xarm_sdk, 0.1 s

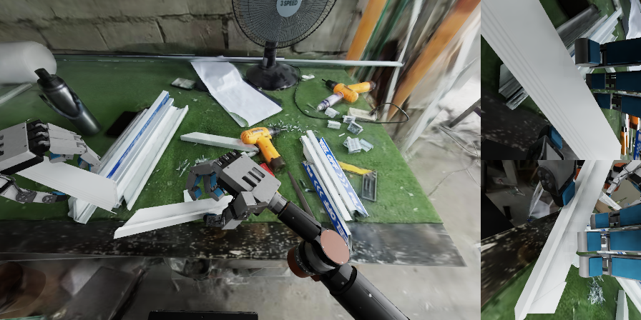R 459 -95 153, -26 54 -80, -92 -39 3, 17, tips -98 -66 136, -105 -120 140, -57 -101 111, -34 -118 109. L 523 259 169, 8 -7 -99, 92 -39 10, 37, tips -103 49 144, -110 133 142, -73 131 134, -27 109 93. Camera 290 -193 582, 59 3 -81, 2 -100 -2
right.set_servo_cartesian([459.1, -95.0, 153.3, 177.5, 36.9, -68.8])
right.set_gripper_position(102)
right.move_thumb(-98.4, -65.6, 135.9)
right.move_index(-105.4, -120.4, 139.7)
right.move_middle(-57.3, -100.7, 110.8)
right.move_ring(-33.6, -118.5, 109.0)
left.set_servo_cartesian([523.4, 259.0, 168.7, 174.3, 2.1, 66.9])
left.set_gripper_position(214)
left.move_thumb(-102.7, 48.8, 143.5)
left.move_index(-110.2, 132.9, 141.7)
left.move_middle(-72.9, 131.5, 134.0)
left.move_ring(-26.9, 108.7, 92.9)

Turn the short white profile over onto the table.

right.set_servo_cartesian([468.2, -104.0, 175.3, 171.9, 46.6, -75.0])
right.set_gripper_position(92)
right.move_thumb(-98.4, -65.3, 136.1)
right.move_index(-104.9, -119.8, 139.4)
right.move_middle(-56.9, -100.1, 110.1)
right.move_ring(-33.2, -117.7, 108.2)
left.set_servo_cartesian([523.3, 258.8, 168.5, 174.2, 2.1, 66.9])
left.set_gripper_position(178)
left.move_thumb(-102.9, 49.3, 143.3)
left.move_index(-110.3, 133.1, 141.7)
left.move_middle(-73.2, 132.0, 134.2)
left.move_ring(-27.1, 109.0, 93.5)
